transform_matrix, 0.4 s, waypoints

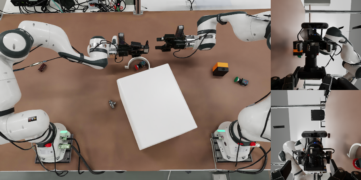R 531 -97 189, -2 100 0, 0 0 -100, 81. L 491 -34 185, 2 -100 0, 0 0 100, 48. Camera -90 22 1040, 35 1 -94, -1 -100 -2
right matrix: 1.000 -0.001 -0.016 0.531 0.016 -0.001 1.000 -0.097 -0.001 -1.000 -0.001 0.189; gripper: 0.081
left matrix: 1.000 -0.001 0.018 0.491 0.018 0.004 -1.000 -0.034 0.001 1.000 0.004 0.185; gripper: 0.048

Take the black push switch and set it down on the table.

right matrix: 1.000 0.004 -0.016 0.530 0.016 0.002 1.000 -0.041 0.004 -1.000 0.002 0.189; gripper: 0.082
left matrix: 1.000 -0.001 0.017 0.490 0.017 -0.004 -1.000 -0.032 0.001 1.000 -0.004 0.186; gripper: 0.008
